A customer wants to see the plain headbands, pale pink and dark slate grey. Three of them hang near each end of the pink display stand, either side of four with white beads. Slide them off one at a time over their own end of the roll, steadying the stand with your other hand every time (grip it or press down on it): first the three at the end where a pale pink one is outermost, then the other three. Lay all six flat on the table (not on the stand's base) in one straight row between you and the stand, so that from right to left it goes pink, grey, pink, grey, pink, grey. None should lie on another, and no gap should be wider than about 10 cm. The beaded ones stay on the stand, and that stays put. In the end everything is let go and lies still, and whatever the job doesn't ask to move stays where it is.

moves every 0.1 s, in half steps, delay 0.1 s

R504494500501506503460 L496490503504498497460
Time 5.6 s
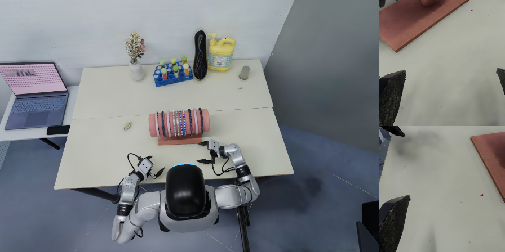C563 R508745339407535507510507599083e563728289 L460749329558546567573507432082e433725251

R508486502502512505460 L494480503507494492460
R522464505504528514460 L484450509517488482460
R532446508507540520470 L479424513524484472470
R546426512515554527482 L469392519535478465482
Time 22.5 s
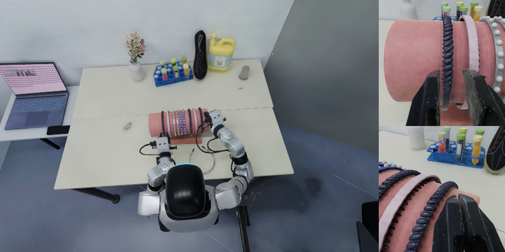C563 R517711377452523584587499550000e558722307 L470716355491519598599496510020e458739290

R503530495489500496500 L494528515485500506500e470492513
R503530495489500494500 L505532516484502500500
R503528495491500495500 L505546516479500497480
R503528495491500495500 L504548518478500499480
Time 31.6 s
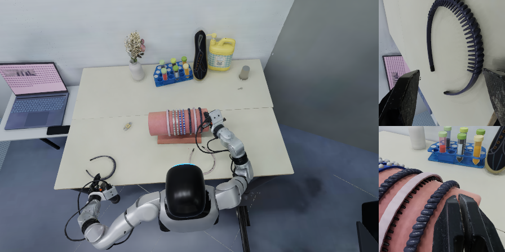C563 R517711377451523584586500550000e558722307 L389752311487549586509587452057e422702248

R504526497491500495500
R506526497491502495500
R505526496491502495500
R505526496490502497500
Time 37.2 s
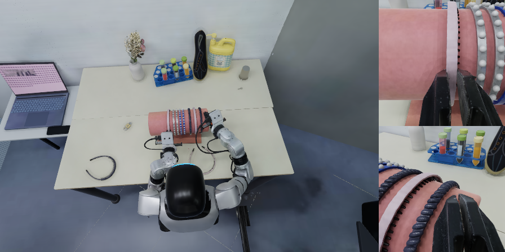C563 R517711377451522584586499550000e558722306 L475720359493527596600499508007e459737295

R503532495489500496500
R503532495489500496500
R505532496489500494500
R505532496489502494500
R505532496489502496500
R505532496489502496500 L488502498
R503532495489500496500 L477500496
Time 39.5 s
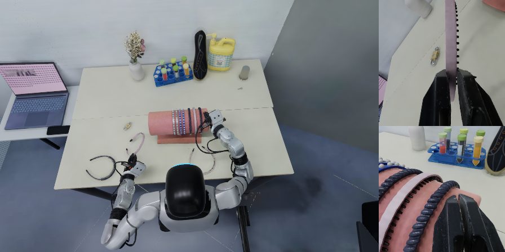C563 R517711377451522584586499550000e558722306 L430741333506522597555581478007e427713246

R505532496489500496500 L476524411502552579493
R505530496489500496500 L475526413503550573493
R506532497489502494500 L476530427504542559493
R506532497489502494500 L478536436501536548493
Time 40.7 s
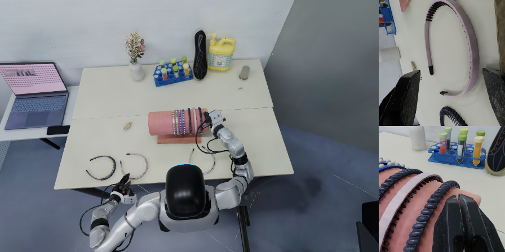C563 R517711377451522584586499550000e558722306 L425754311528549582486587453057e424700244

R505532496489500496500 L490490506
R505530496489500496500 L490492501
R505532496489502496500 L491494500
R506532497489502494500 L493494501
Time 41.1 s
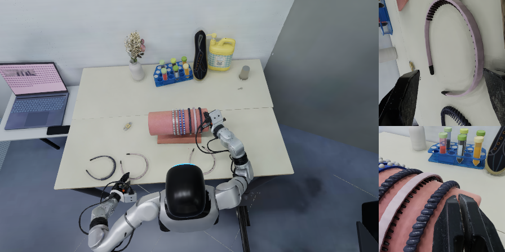C563 R517711377451522584586499550000e558722306 L424753312528549583486587453057e424699244

R505532496489502496500 L495494502
R505532496489500496500 L496496500
R505532496489500496500
R505532496489502496500
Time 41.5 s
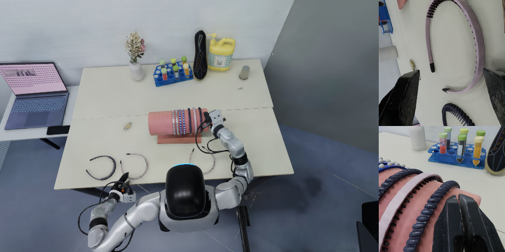C563 R517711377451522584586499551000e558722306 L423752312527549583485587454057e424699244

R505532496489502496500
R505532496489502494500
R505530496489500496500
R505524496489500496500 L496498486
R505518496489500496500 L492494473
R507502495490502497500 L501466487503490481500
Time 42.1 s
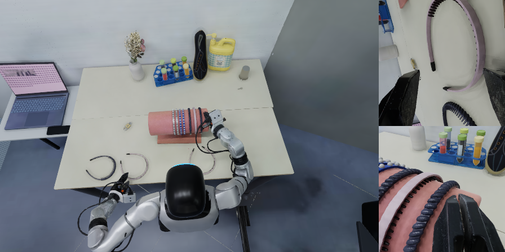C563 R517711377451523584586499551000e558722307 L423752310527548583486588454057e424697243

R509484491493502496500 L511440509508480461500
R513470473500508500500 L541430566514468437460
R516454459509514505500 L564436608517464427460
R514454441519522511518 L578446628516466422460
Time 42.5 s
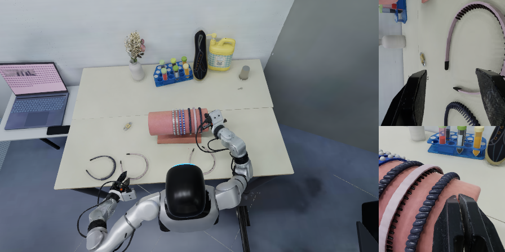C563 R518712373454530584588501548000e556723307 L428741319526533591518591462024e424698244

R512456433525528512518 L582452625511470422475
R506476428527534508513e483548447 L583446614504480422491
R501484428528538506500e486546435 L583440607497486423500e490572568
R484502438529538509500 L577424593487496424500e489554578
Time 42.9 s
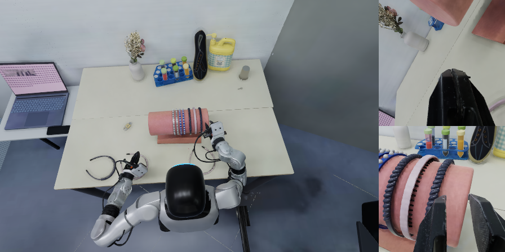C563 R521712361472521594596498529017e553730299 L441729342523513596562574475000e421708254

R467510452530536512500 L575408584482504424500
R466514474526530510500 L567410582465506426500
R457506488525520512500 L558408589455506425500
R476502503518512508500e487508495 L549442589444500432500
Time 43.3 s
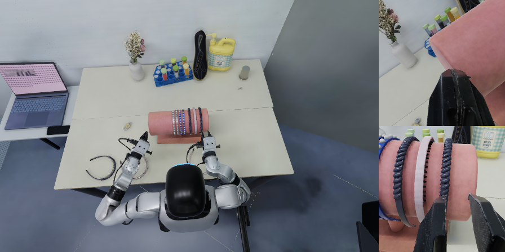C563 R515718355489511599599498511017e554734289 L453709359530512595588535468000e420712274

R489500508513508505500e498500504 L539478587437496440500
R496488507511504506500 L530510567452494462500
R496480503510502508500 L520526547468496480500
R497476501510502508500 L510520524487498495500
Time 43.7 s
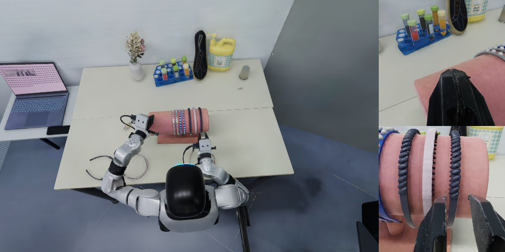C563 R514721356492509599600497508017e553735288 L459707372534530589593499464000e422709294

R499476502509502509500 L504498514
R499476502509502509500 L503486506
R502476501508500507500 L503480506506500501500
R502482501506500506500 L503478506507500499500
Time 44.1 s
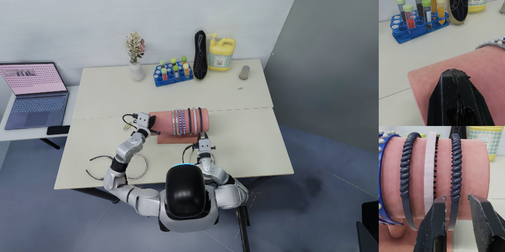C563 R514720356493507599600498508017e553735289 L459709373534533588594498465000e423709296

R500486500504500505500 L503478506507500499500
R500494500 L502482505
L500486504
L498492504
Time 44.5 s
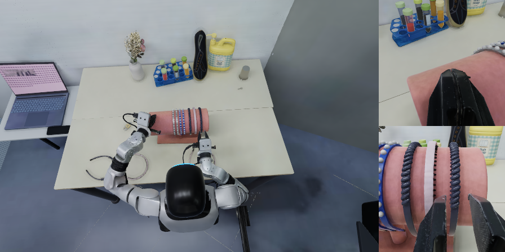C563 R514718356493505600600500507017e553735289 L460707373534531589593498464000e423709297

L499496502
hold
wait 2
R498504504491500500500 L499506502
R498506508483500498500 L499514502
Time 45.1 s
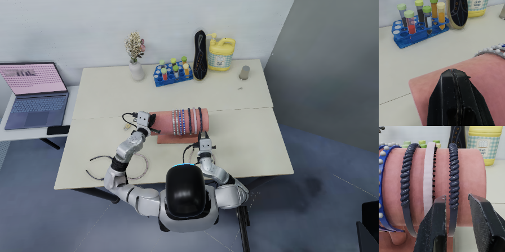C563 R514718356493505600600500507017e552735291 L460707374534530589594498465000e423709297

R497512519471500495500 L499522502
R499516527463500496500 L500528500
R499520527470500497500 L501526498
R501522523480500496500 L502526496
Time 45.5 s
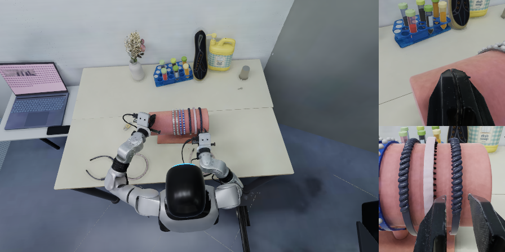C563 R513719360493522597600501507017e548734297 L459710374533529590594498466000e423711296

R501516514490500497500e505490516 L503526495
R500506509e506492510 L504528493
R498502504498500499483 L505536491494502503500
R495500502500498500483 L505544491492502502500
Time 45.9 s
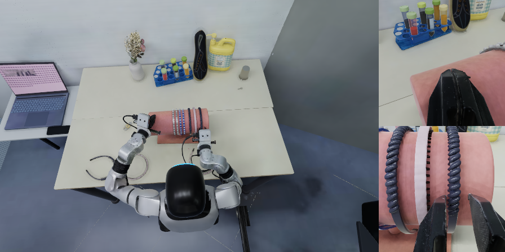C563 R514721362494526596600500506009e547733299 L459710374533525591594499466000e423712295

R495500502500498500492 L505544491491504504500
R495500502500498500493 L503544490489504503500
R497500501500500500493 L503544490485502506500
L503544490485502503500
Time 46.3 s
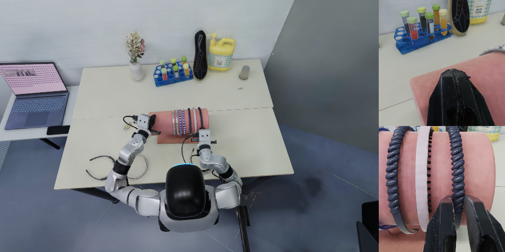C563 R514721362494526596600500506008e547733299 L459710374534523591594499466000e424713294

L503544490484502505500
L503544490484502505500
L501544489484502505500
L503544490485502503500
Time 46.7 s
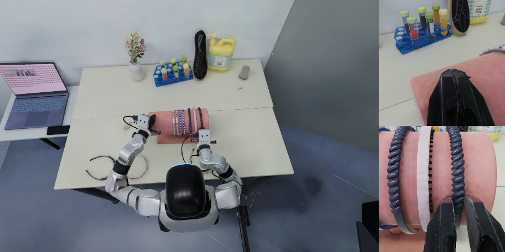C563 R514721362494526596600500506008e547733299 L459710374534523591594499466000e424713294

L503544490485502503500
L501542489485502503500
L503544490485502503500
L503544490485502503500
L501544489485502503500
L500500500500500500500
hold
L500504500
L498506499
L498506499
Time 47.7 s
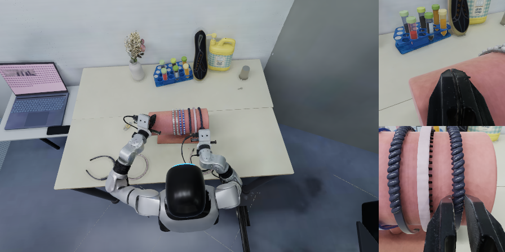C563 R514721362494526596600500506008e547733299 L459710374534523591594499466000e424713295

L499514497495500502500
L498522495489500503500
L499528493486500504500
L498534492484500505500
R509500500 L499532493485502506500
R521500500 L499532493488502505500
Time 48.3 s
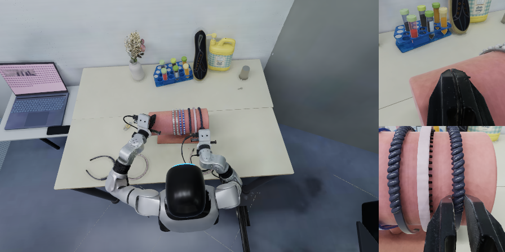C563 R514721362494526596600500507008e549733299 L459710374533525591594499466000e424713295

R549500502 L499532493488500505500
R571500503 L497530494489500503500
R588500498501500498493 L499532493489500503500
R593502492503500495493 L499530493489500503500
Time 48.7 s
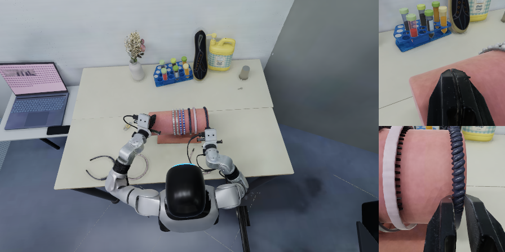C563 R525722362495527596600498506008e557730292 L459710374533525591594499466000e424712295

R583514452512496470493 L499530493489500503500
R572522419520494447493e573448355 L498528495489502503500
R544524394526486428493e562424349 L498528495489502503500
R516522392529478422493 L498528495491500504500
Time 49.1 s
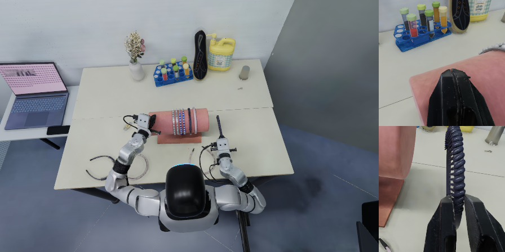C563 R540731349500526596595469508008e568723273 L459710374534525591594500465000e424712295

R476518402530462425493 L499526493491500504500
R451518411526450428493 L498526495491500504500
R423520428520438438493 L498528495489500503500
R408524438516432447493 L498528495489500503500
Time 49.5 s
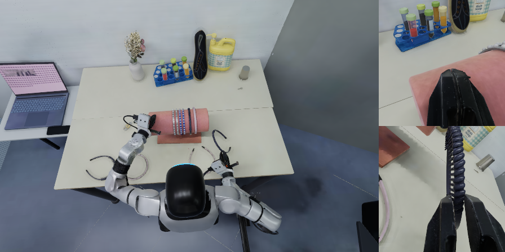C563 R535736334484516597567429523008e574711262 L459710374534525591594500465000e423712295

R393524455512426454493 L498528495489500503500
R386526462509424455493 L498528495491500504500
R383526468509424455493 L501528494491500504500
R388530468510426453493 L498528495491500504500
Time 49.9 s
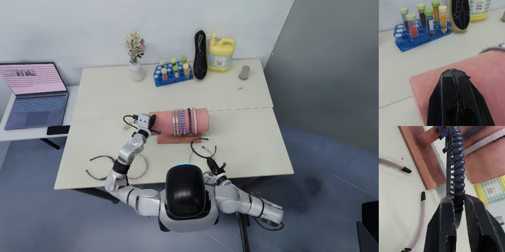C563 R515739329446517582530412538008e575711269 L459710374533525591594500466000e423712295

R391530470512428454493 L498528495491500504500
R394532469516428454493 L498528495490502501500
R402534471518432460493 L498528495490502501500
R412538470519436462493e470540559 L498528495490500501500
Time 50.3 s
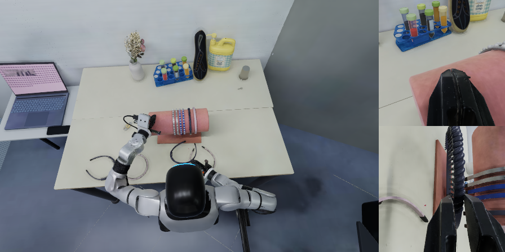C563 R496742326421526556490405530008e573718280 L459710374534525591594500465000e423712295

R430542473515448469493e469534549 L501526494491500504500
R446542477514456475493 L500526496491500504500
R467538484509472484493 L498528495489500503500
R483532489503484490493 L498528495490500501500
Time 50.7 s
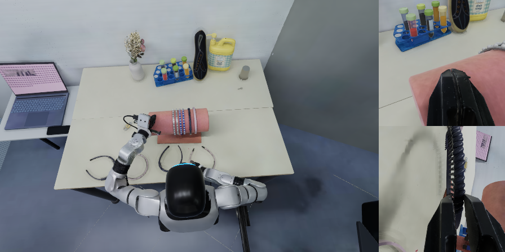C563 R485748324413534536469406514008e568723289 L459710374534525591594500465000e423712295

R496522491498494492540 L500528496492500502500
R498508495496496491540 L498528495492500502500
R504502493489498478540 L498528495491500504500
R507498492484500466522 L498528495489500503500
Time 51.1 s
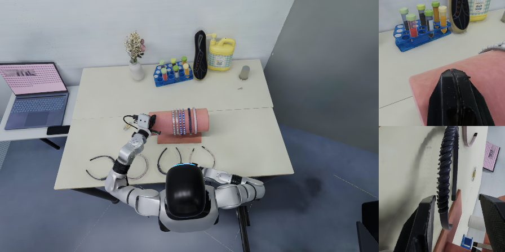C563 R484751323415542532460409513050e567723291 L459710374534525591594499465000e423712295

R507496492487502474508 L498528495489500503500
R503496495491502491500 L498528495489500503500
R500496496 L500528496491500504500
R499496497 L500528496491500504500
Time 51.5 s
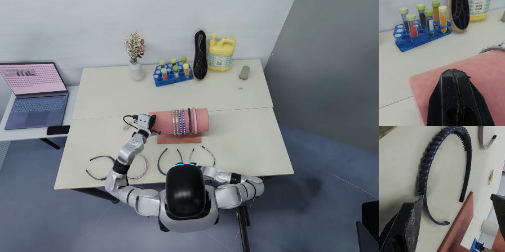C563 R485751322421553530450415518057e566723293 L459710374534525591594500465000e423712295

R498496499 L498528495489500503500
R498496499 L498528495490500501500
R498496499 L498528495490500501500
L498528495492500502500
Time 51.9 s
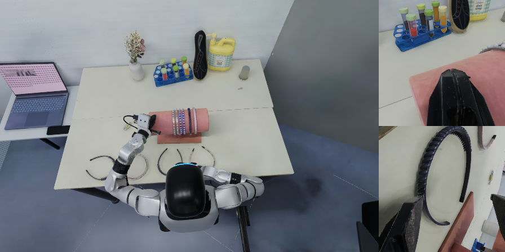C563 R485751322421553530450415519057e566723293 L459710374534525591594500465000e423712295

L498528495491500504500
L498528495489500503500
L500528496489500503500
L498528495489500503500
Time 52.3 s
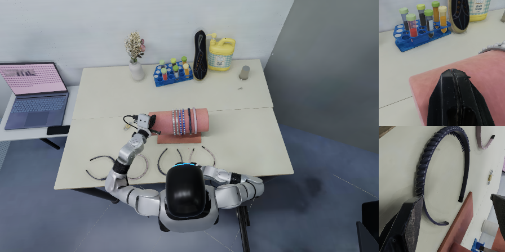C563 R485751322421553530451415519057e566723293 L459710374534525591594500465000e423712295

L498528495492500502500
L500526496492500502500
R512498495 L498526495492500502500
R524496490 L498528495489500503500
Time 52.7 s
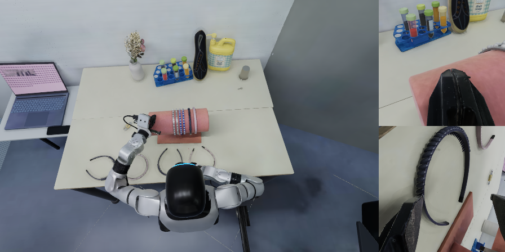C563 R486751322421553530451415519057e567722292 L459710374534525591594499465000e423712295

R531470494491508511500 L500528496489500503500
R529444498483518523500 L498528495489500503500
R531434519472532539461 L498528495491500504500
R536440538466544550461 L500526496492500502500
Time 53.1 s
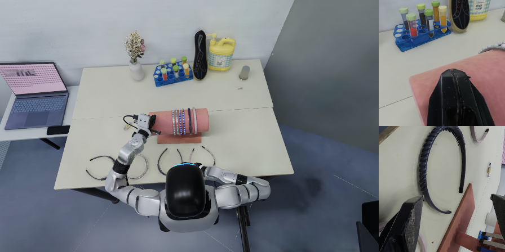C563 R492744321418547533462413532045e572717288 L459710374534525591594500465000e423712295

R544450554462550557474 L498528495492500502500
R547456560461552558493 L498528495490500501500
R548462563461552558500e503500465 L500528496490500501500
R547464565464552558500e498512467 L498528495489500503500
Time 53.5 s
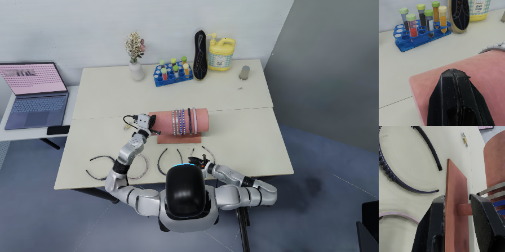C563 R499737330418529549506419558019e575714282 L459710374534525591594499465000e423712295

R541466566465552559500 L498528495491500504500
R539466567465552559500 L500528496491500504500
R532470563465552559500 L498528495489500503500
R529474559465554556500 L500528496489500503500
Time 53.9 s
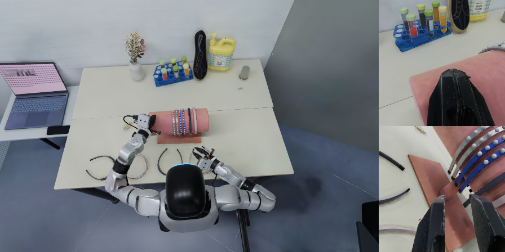C563 R505731341429513569552443564019e571720278 L459710374534525591594499465000e423712295

R518470554468558553500 L500528496489500503500
R512468548472560551500 L498528495490500501500
R504466539478564545500 L500526496492500502500
R503468531478566540500 L500526496492500502500
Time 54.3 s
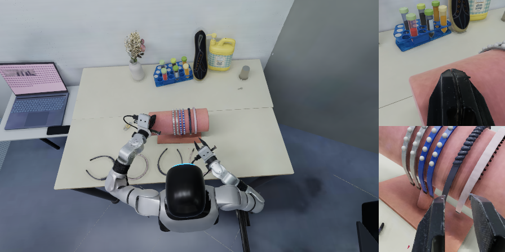C563 R508724351457505590587478543019e560730280 L459710374533525591594500465000e423712295

R497470521484560533500 L498528495490500501500
R496476516486554525500 L498528495490500501500
R496486516491538513500 L500528496490500501500
R496490516494526506500 L500526496492500502500
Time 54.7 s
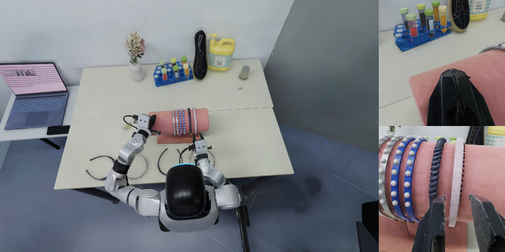C563 R507717355488507599599501512019e543739286 L459710374533525591594500465000e423712295

R499502511496512498500 L498528495492500502500
R495500504 L498526495492500502500
R496502500 L500528496490500501500
R496500500 L500528496489500503500
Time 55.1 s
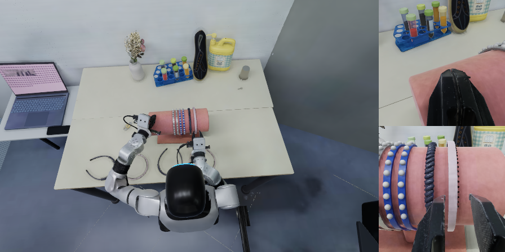C563 R508717356493509599600501507019e537739288 L459710374534525591594499465000e423712295

R494500499 L498528495489500503500
R494498499 L498528495491500504500
R494498499 L500526496492500502500
R496498500 L498528495490500501500
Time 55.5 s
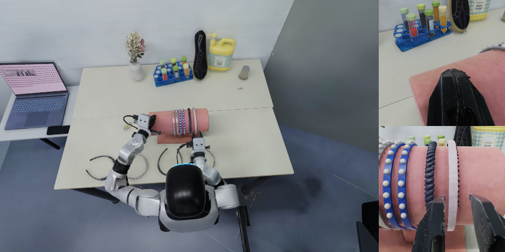C563 R507717356493509599600500507019e538739288 L459710374533525591594500465000e423712295

L498528495490500501500
L500528496490500501500
L498528495490500501500
L498528495490500501500
L500526496492500502500
R499506506496500500500 L500530496492500502500
R499510513489500499500 L498532495492500502500
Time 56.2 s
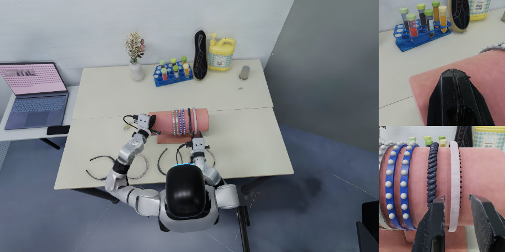C563 R507717356493509599600500507019e536739289 L459710374534525591594500465000e423712295

R499516522480500498500 L500534496490500501500
R499520527474498497500 L500536496489500503500
R501520523477500496500 L500536496489500503500
R503520515481500497500 L501536494489502503500
